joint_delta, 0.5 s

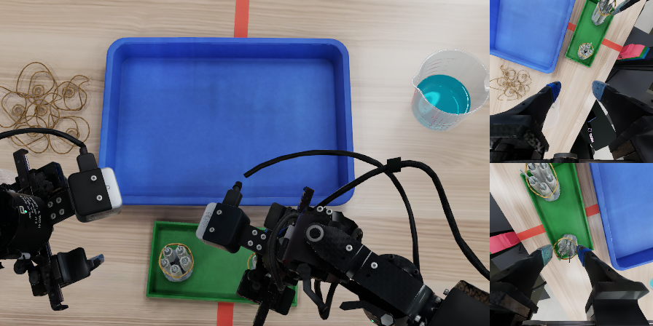R joints 27 34 -67 95 34 15 -60, 208 -48 69, 8 26 -96, 95 -30 0, 41. L joints -26 -69 55 115 -51 -23 49, 211 141 156, 15 -37 -92, -92 -38 0, 53. Camera 53 -39 900, 32 2 -95, 7 -100 0

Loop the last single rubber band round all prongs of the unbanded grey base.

R500500501481495510513496 L500500500500500500500501
